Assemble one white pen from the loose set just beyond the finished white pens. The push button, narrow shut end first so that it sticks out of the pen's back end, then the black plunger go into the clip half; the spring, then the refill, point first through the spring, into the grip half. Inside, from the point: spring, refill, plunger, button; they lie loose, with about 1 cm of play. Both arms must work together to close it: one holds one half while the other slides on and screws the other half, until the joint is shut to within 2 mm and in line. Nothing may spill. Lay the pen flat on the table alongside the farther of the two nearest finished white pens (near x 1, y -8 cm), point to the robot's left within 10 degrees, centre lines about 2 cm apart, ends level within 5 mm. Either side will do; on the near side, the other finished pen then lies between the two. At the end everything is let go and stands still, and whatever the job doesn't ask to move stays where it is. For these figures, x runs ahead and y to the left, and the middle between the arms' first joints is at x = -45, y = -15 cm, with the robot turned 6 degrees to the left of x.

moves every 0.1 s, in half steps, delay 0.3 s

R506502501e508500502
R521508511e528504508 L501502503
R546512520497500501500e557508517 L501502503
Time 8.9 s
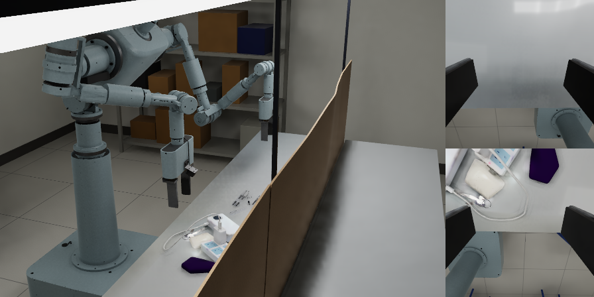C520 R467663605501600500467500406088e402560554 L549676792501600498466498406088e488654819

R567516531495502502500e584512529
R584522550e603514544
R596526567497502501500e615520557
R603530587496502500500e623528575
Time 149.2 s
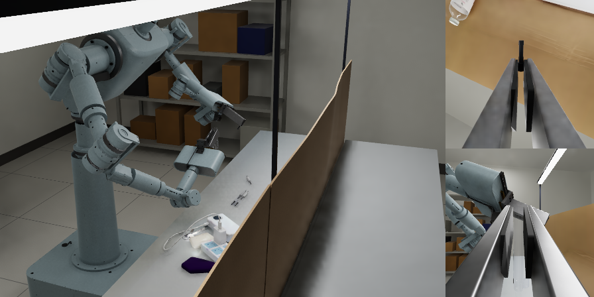C520 R493634685538453580590499456009e415617573 L518632704572539442545538581005e494648815

L491496484502502488500e483510489
L477490467501506478500e468520483
L462486457503506470500e454526475
L447480451505508462500e444528470
L433472448507510458500e439528470
L425468453506508460500e439524470
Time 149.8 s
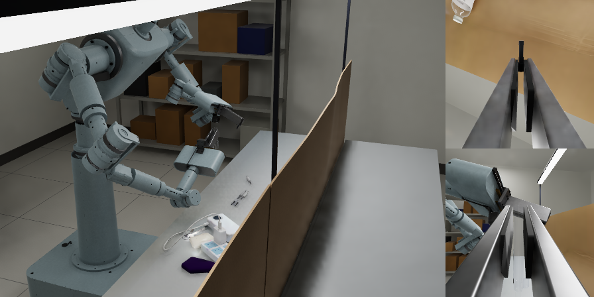C520 R493634685538453580590499456009e415617573 L514629698576527441552529580005e489651813

L425468458504508463500e444520472
L436472468503506470500e456514481
L458484482502504483500e473508488
L483496493e489502494
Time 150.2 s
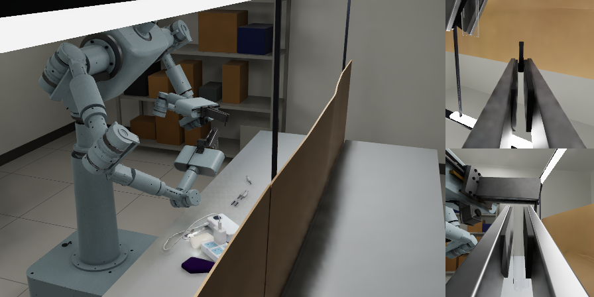C520 R493634685538453580590499456009e415617573 L499622688577505436564507577005e478656807

hold
hold
hold
hold
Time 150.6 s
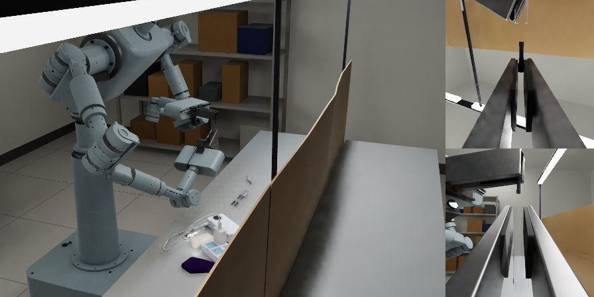C520 R493634685538453580590499456009e415617573 L494620685576500435565501576005e473657805

hold
L500504500
L500506500
hold
L500502500
L498504499
L498504499502498501500
L500504500
L501504498
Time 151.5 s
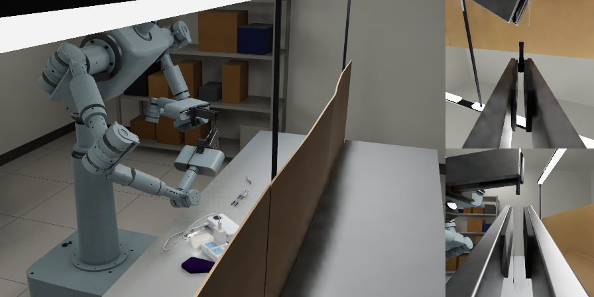C520 R493634685538453580590499456009e415617573 L493621685576500434565501576005e473657805

L501504498
L500504500
hold
hold
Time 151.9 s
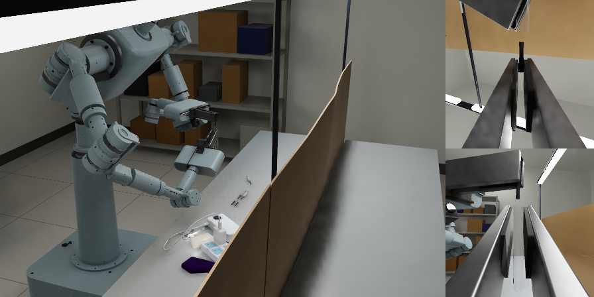C520 R493634685538453580590499456009e415617573 L493622685576500435565501576005e473657805

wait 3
L500502500
L502504501
L501506503
L499504502
L500502500
L500504500
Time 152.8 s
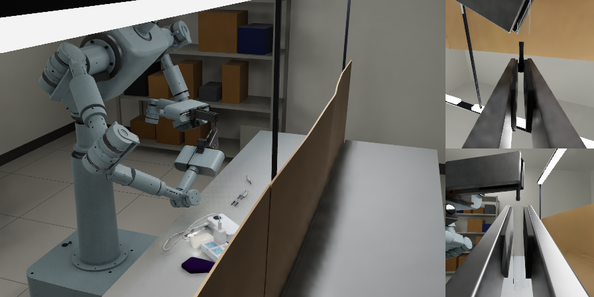C520 R493634685538453580590499456009e415617573 L493622685576501435565501576005e473658805

L500506500
hold
L500502500
L500504500
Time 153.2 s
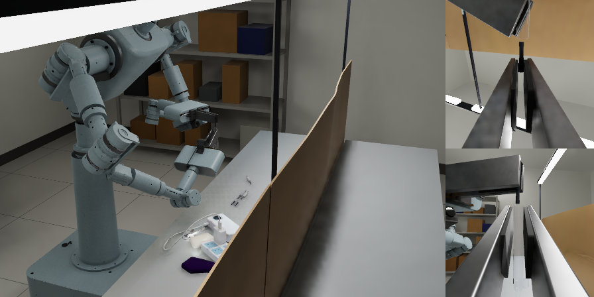C520 R493634685538453580590499456009e415617573 L493623685576501435565501576005e473658806

L500506500
hold
hold
hold
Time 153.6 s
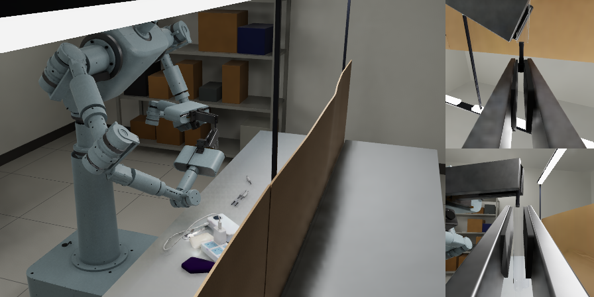C520 R493634685538453580590499456009e415617573 L493624685576501435565501576005e473658806

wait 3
L500504500
L500506500
hold
L502502501
L502504501
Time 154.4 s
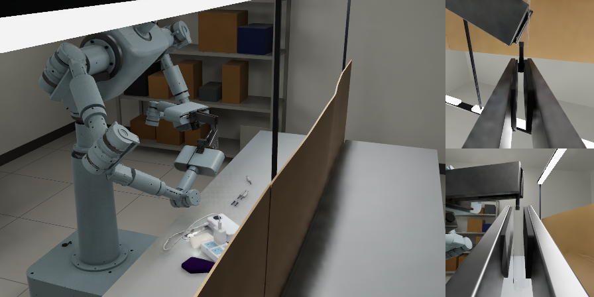C520 R493634685538453580590499456009e415617573 L493625685576501435565501576005e473658807

hold
hold
L500504500
L500506500
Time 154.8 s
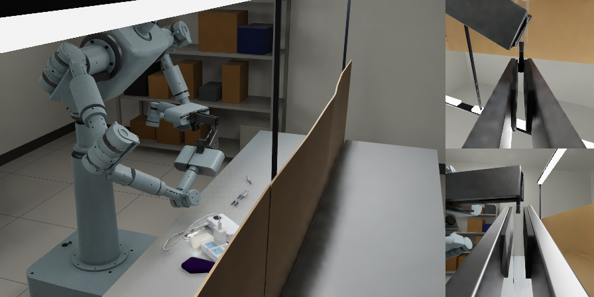C520 R493634685538453580590499456009e415617573 L494625685576501435565501576005e473658807

L502504501
L502502501
hold
hold
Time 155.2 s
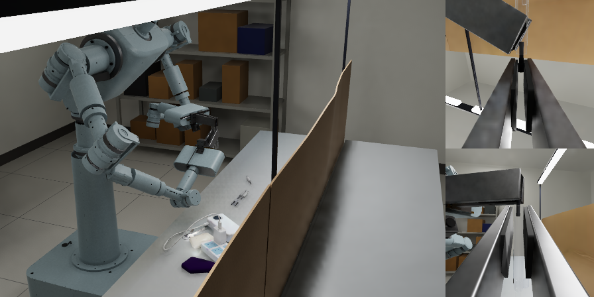C520 R493634685538453580590499456009e415617573 L494626685576501435565501576005e473658807

hold
hold
L498502499
L496502498
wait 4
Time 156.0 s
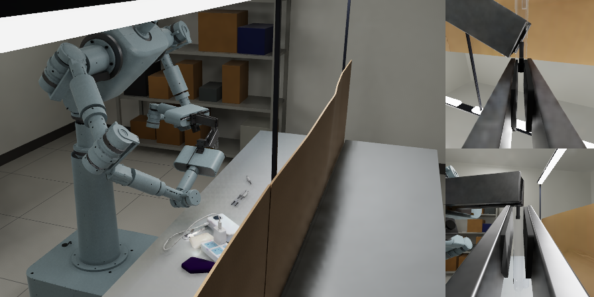C520 R493634685538453580590499456009e415617573 L494627685576501435565501576005e473658807

L501500498
L499498497
hold
hold
hold
hold
L501500498
L499500497
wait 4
R501502498
R501504498
hold
hold
hold
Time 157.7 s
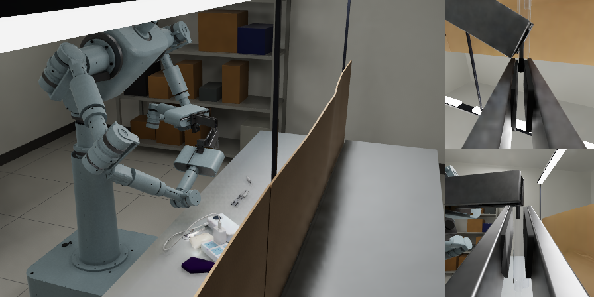C520 R493634685538454580590499456009e415617573 L493627685576501435565501576005e473658807

hold
R499500497
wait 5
R498500499
R496500498
hold
hold
hold
hold
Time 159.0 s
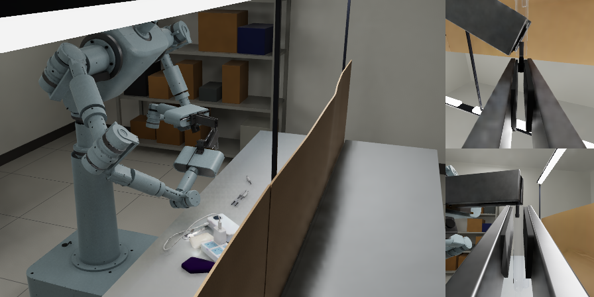C520 R493634685538454580590499456009e415617572 L493627685576501435565501576005e473658807

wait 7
L500498500500500500514
L500500500500500500508
hold
hold
hold
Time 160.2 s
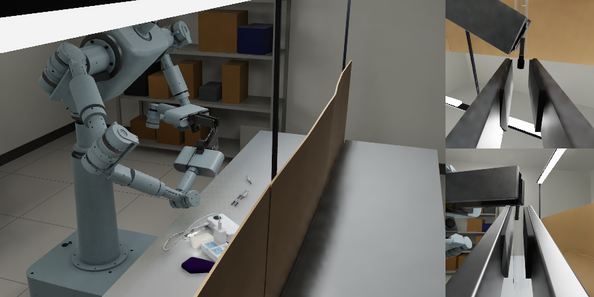C520 R493634685538454580590499456009e415617572 L493627685576501435565501576015e472658807

hold
hold
hold
hold
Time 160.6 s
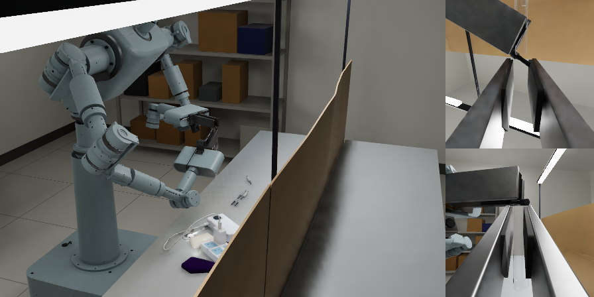C520 R493634685538454580590499456009e415617572 L493627685576501435565501576014e472658807

L498498504
L492496507
L489490508500500500507
L492486507500500500507
L496478503499500502523
L500472500499500502522
L500472500500500500506
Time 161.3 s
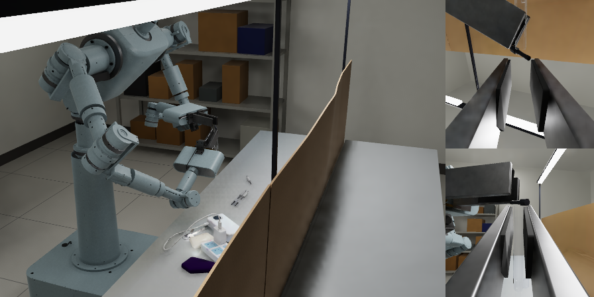C520 R493634685538454580590499456009e415617572 L492625686576501435565501576020e472658807

L500474500
L500486500
hold
hold
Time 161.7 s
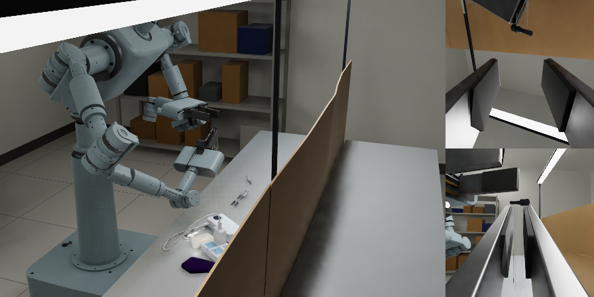C520 R493634685538454580590499456009e415617572 L491619686576501435565501576042e471658805

hold
L499496497e504498497
L497490489496504500500e513494493
L493478478491508500500e528488490
L494468469491512500500e539480482
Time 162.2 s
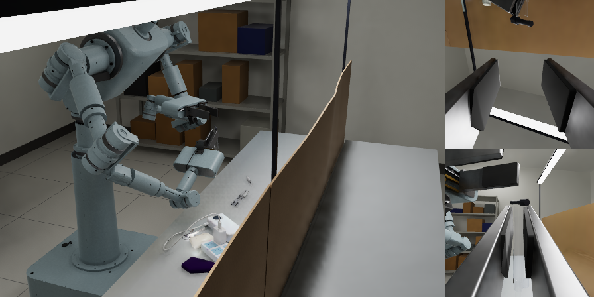C520 R493634685538454580590499456009e415617572 L491619686576501435565501576042e472657803

L490458460488516501500e551472477
L483450455486520501500e563462472
L476444448484524500500e572452468
L470440445484526500500e576440464
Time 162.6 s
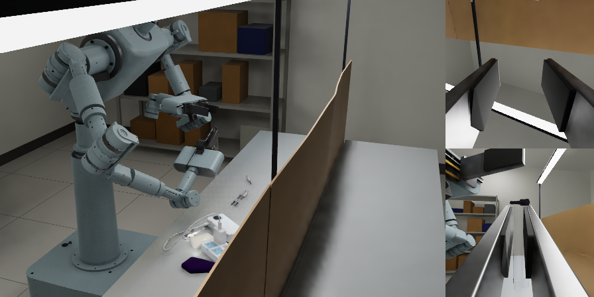C520 R493634685538454580590499456009e415617572 L490613680570497429571507570042e480653800

L464436444487528500500e581428459
L457436445488530501500e584414459
L450438446490532502500e582402458
L444442447494534503500e579388458
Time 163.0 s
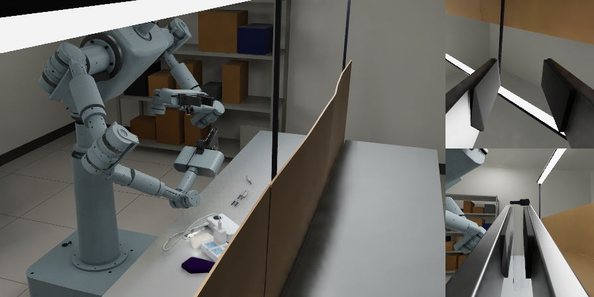C520 R493634685538454580590499456009e415617572 L483600668555489417583516553042e495640793

L441450453498534504500e575376461
L440460459501532503500e567364463
L441472466505530503500e556352467
L444482472512528504500e545344472
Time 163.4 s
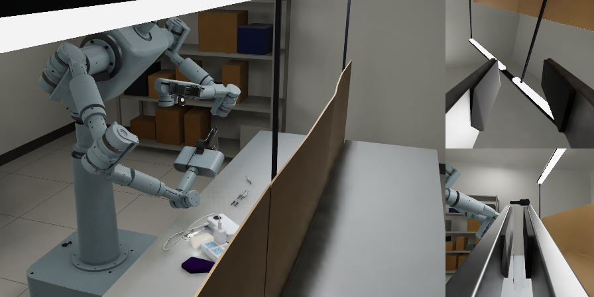C520 R493634685538454580590499456009e415617572 L471589656532487406593523529042e512617784

L453492477515526506500e533338477
L463500485518522505500e518330483
L475508491520514504500e501330485
L488514496522508505500e483330489
